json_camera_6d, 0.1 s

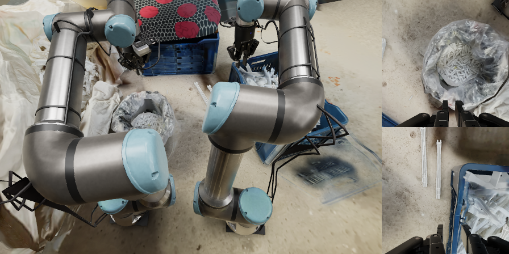R 215 -271 896, 8 66 75, 92 -34 20, 30. L -207 -226 840, -2 50 86, -79 52 -32, 14. Camera 953, 0 -52 -85
{"right": {"position": [0.215, -0.271, 0.896], "rotation": [-0.391, -0.668, 0.633, 0.917, -0.343, 0.205], "gripper": 0.030}, "left": {"position": [-0.207, -0.226, 0.840], "rotation": [0.608, 0.693, -0.387, -0.794, 0.517, -0.319], "gripper": 0.014}}

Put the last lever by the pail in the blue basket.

{"right": {"position": [0.154, -0.258, 1.013], "rotation": [-0.392, -0.668, 0.632, 0.917, -0.342, 0.207], "gripper": 0.030}, "left": {"position": [-0.207, -0.226, 0.840], "rotation": [0.609, 0.692, -0.388, -0.793, 0.518, -0.320], "gripper": 0.014}}
